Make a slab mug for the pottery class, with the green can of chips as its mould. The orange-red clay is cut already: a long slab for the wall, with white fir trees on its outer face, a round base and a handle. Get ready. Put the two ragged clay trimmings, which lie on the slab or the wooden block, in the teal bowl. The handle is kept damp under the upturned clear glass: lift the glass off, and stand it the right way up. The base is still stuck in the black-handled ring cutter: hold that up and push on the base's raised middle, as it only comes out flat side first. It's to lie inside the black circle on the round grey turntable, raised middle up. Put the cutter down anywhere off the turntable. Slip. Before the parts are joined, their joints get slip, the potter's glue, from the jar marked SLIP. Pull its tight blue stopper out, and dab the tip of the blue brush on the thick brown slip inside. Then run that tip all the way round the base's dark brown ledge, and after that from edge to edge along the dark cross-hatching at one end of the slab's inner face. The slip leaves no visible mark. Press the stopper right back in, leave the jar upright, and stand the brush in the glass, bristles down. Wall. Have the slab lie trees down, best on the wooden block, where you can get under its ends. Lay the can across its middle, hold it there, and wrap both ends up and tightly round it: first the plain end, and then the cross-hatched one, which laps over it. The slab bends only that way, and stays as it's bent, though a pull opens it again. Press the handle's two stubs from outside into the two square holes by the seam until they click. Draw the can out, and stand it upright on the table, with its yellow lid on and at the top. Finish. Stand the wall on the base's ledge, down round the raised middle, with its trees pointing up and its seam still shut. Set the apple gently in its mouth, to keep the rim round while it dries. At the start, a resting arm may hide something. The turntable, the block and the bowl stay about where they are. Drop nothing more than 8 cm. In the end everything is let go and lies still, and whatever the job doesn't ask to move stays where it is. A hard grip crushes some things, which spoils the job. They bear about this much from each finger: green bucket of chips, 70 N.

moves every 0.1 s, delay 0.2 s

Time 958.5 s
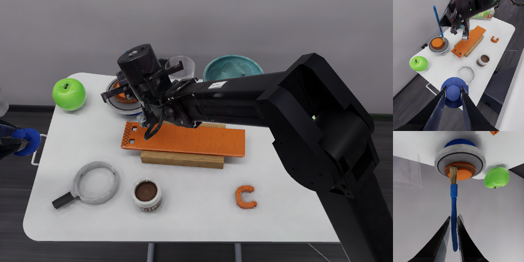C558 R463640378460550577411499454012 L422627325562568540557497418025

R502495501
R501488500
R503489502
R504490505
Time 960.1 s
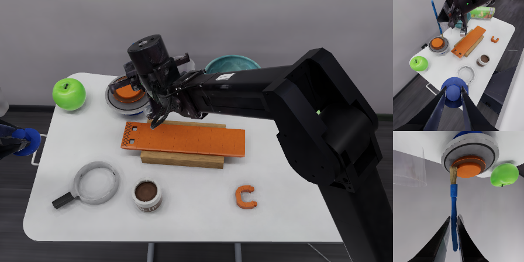C558 R466639383460550577411499454011 L422627325562568540557497418025

R499495502
R499487501
R499488503
R499490506
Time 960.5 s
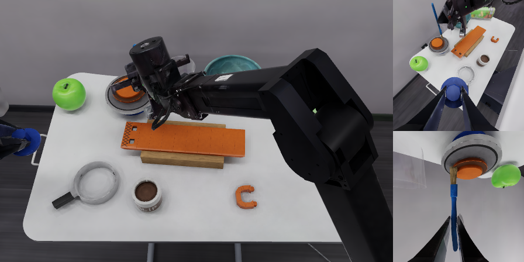C558 R466640384459550577411498454012 L422627325562568540557497418025

R499499505
R499510501
R497511501
R497505504
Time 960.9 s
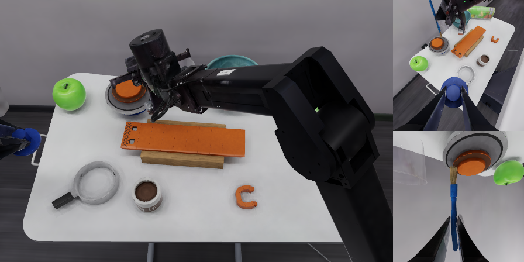C558 R467639386460550577411498454012 L422627325562568540557497418025

R497494503
R498487501
R497488502
R496490506
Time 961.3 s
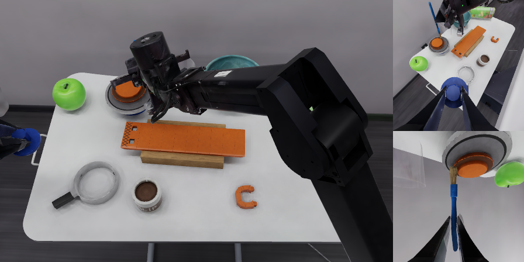C558 R466640387460550577411499454012 L422627325562568540557497418025

R496499505
R498512502
R497513502
R495504505
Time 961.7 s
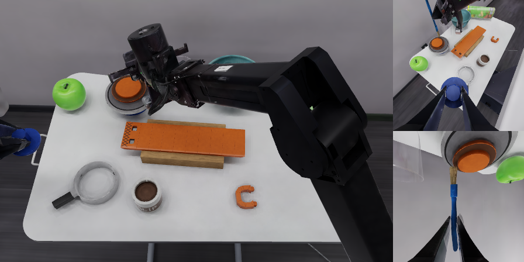C558 R465639389459549577411498454012 L422627325562568540557497418025

R496494504
R498487501
R496488502
R494490505
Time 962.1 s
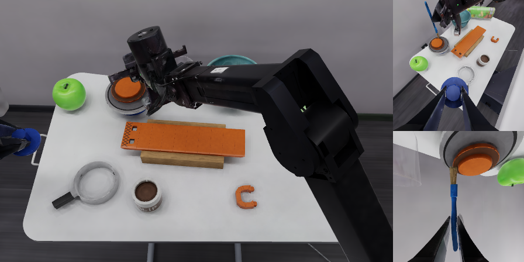C558 R465640390460550577411498454012 L422627325562568540557497418025

R495499505
R498513501
R499514499
R496505501
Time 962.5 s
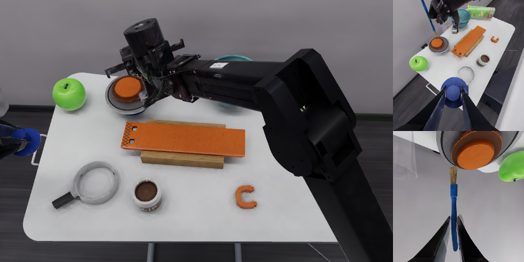C558 R463639392459549577411498454012 L422627325562568540557497418025

R495502503
R496494502
R497487499
R497487500
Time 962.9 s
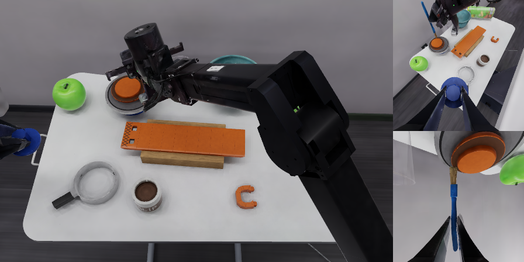C558 R463640393459549577411498454012 L422627325562568540557497418025

R496487501
R496488501
R497492499
R498494498
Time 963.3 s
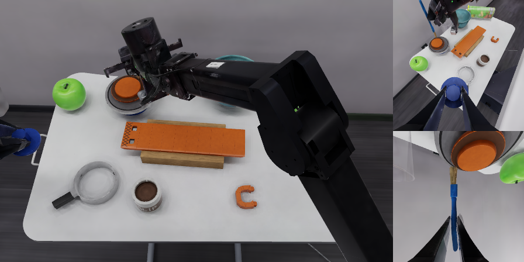C558 R462639393460550576411499454012 L422627325562568540557497418025

R498494499
R498494499
R498494499
R498494499
R498494499
R498494499
R498494499
R498494499
R498494499
R498494499
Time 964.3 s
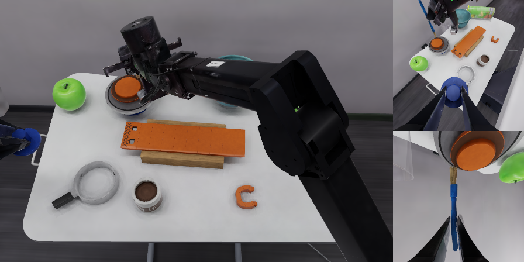C558 R462638393459551576411499454012 L422627325562568540557497418025

R498494499
R499495500
hold
hold
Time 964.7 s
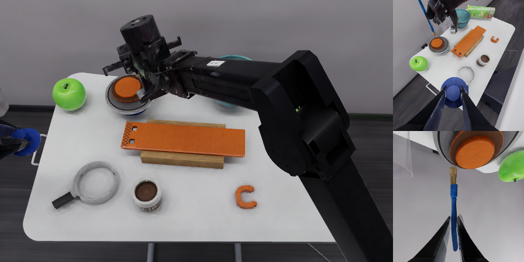C558 R462637393459550576412498453012 L422627325562568540557497418025

hold
R497501503
R494503506
R495513505
R499527500
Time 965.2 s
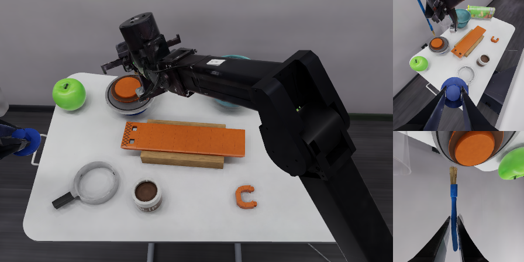C558 R461635394458549577412498453012 L422627325562568540557497418025

R498523500
R495513502
R496499502
R498492500
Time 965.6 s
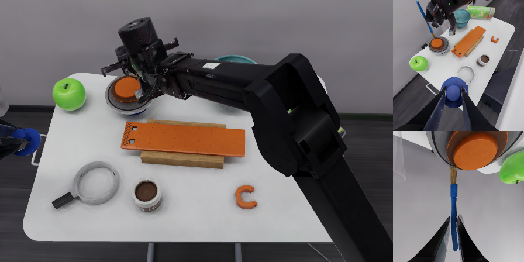C558 R460640395459550576412498453012 L422627325562568540557497418025

R497495500
R494497502
R495508501
R499523500
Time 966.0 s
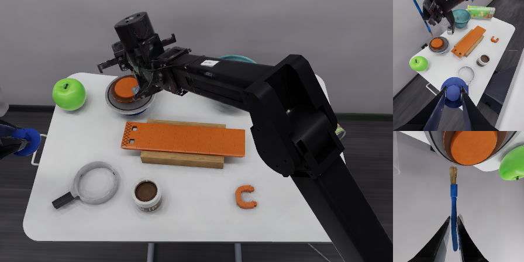C558 R458636396458549576412498453012 L422627325562568540557497418025

R499525500
R497516501
R497499501
R499490500
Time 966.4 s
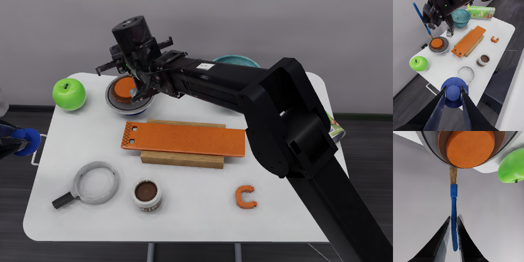C558 R457640396458550576412498452012 L422627325562568540557497418025

R498495500
R496497500
R496507500
R499522499
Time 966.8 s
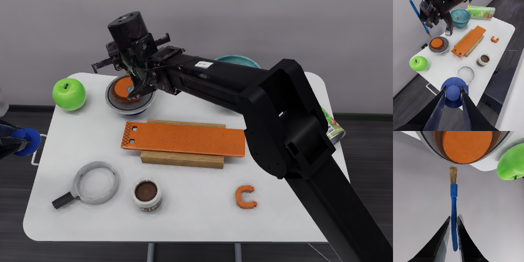C558 R455637396458549576412498452012 L422627325562568540557497418025

R499523500
R496515499
R497499500
R498490500
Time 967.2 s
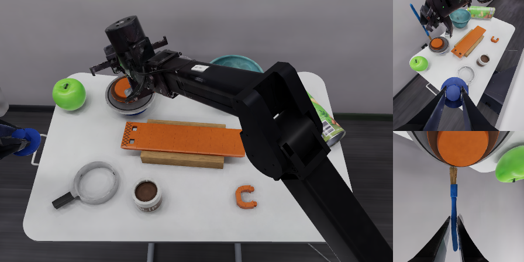C558 R454640396458550576412499452012 L422627325562568540557497418025

R497495499
R494499497
R494510497
R497523498
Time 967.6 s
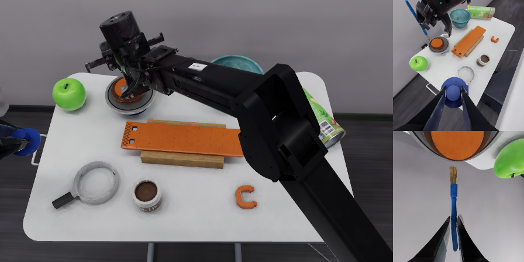C558 R452636395458549576412499452012 L422627325562568540557497418025

R498523498
R495515497
R495499498
R497491498
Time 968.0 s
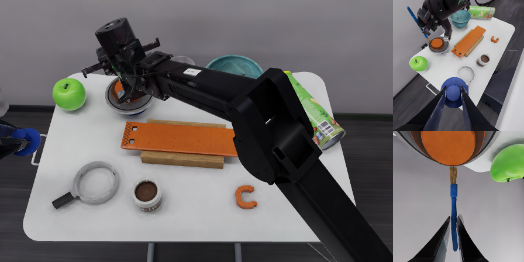C558 R450640394458550576412499452012 L422627325562568540557497418025

R497495498
R496501496
R496510496
R498522497
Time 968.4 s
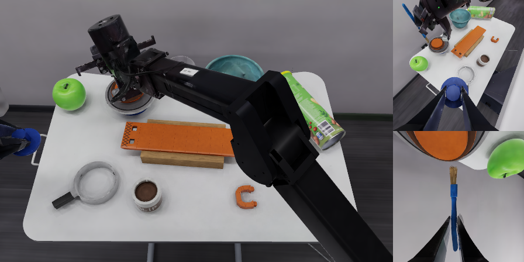C558 R448636393458549576412499452012 L422627325562568540557497418025

R499521498
R499516498
R498501498
R498491499
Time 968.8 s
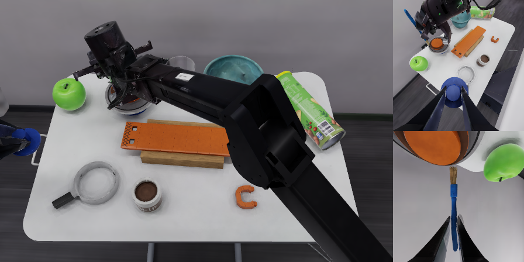C558 R446639392458550576412499452012 L422627325562568540557497418025

R499494498
R499501495
R499512496
R500518497
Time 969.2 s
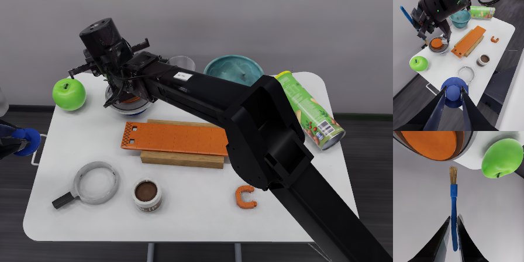C558 R445637391458549576412499452012 L422627325562568540557497418025

R500514498
R500510497
R499499498
R500491498
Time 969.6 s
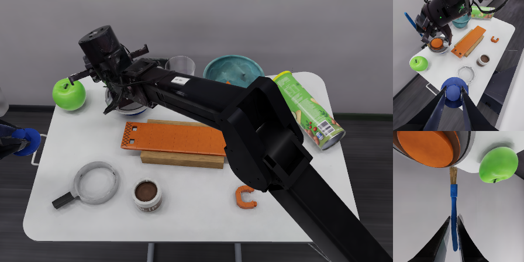C558 R444640389458550576412499452012 L422627325562568540557497418025

R500492497
R500496495
R500507496
R501515498
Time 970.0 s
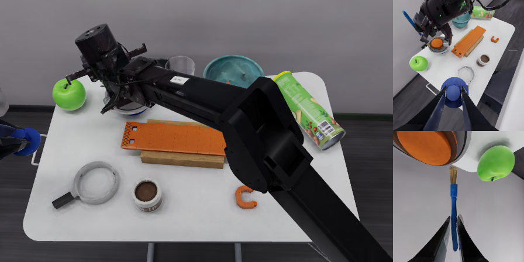C558 R443638388458550576412499452012 L422627325562568540557497418025

R502514501
R502509499
R502508497
R502500497
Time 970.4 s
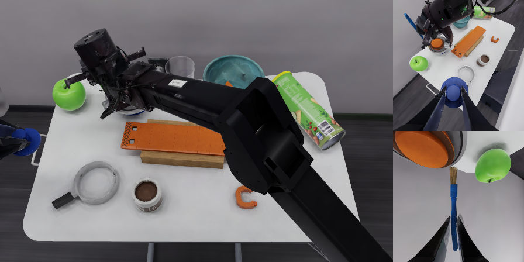C558 R443639387457550576412499452012 L422627325562568540557497418025

R501489498
R501489498
R501491498
R501497499
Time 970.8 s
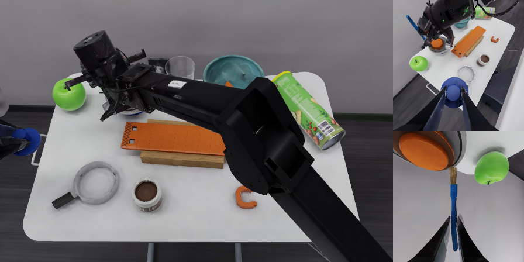C558 R443639386458550576412499452012 L422627325562568540557497418025

R502501499
R502502500
R502502500
R502501500
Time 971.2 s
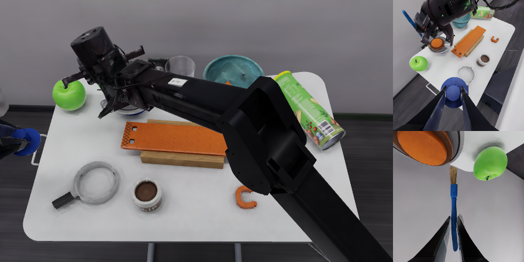C558 R443637386458550576412499452012 L422627325562568540557497418025

R502501500
R502501500
R502501500
R502501500
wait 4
